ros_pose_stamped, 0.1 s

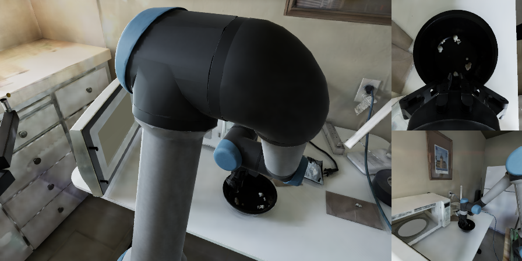R 478 63 43, 0 0 -100, -94 34 0, 21. Camera -129 -6 728, 75 28 -60, 35 -94 1
pose: {position: {x: 0.4782, y: 0.0627, z: 0.0433}, orientation: {x: -0.575, y: 0.818, z: 0.000, w: 0.000}}
gripper: {position: 0.0209}

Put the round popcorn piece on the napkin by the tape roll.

pose: {position: {x: 0.4768, y: 0.0629, z: 0.0361}, orientation: {x: -0.575, y: 0.818, z: 0.001, w: -0.001}}
gripper: {position: 0.0208}
